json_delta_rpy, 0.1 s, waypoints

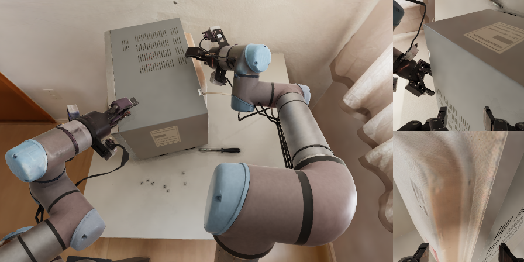R 789 -36 269, 53 64 -55, -22 73 64, 88. L 507 139 346, 78 -38 -50, -19 61 -77, 51. Camera 154 -111 915, 45 7 -89, 7 -100 -4

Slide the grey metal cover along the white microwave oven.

{"right": {"position": {"x": -0.6, "y": 2.8, "z": -12.1}, "rotation": {"roll": -0.7, "pitch": 0.0, "yaw": -0.1}}, "left": {"position": {"x": -0.7, "y": 0.5, "z": -0.4}, "rotation": {"roll": 0.7, "pitch": -0.1, "yaw": 0.0}, "grip": 0.59}}
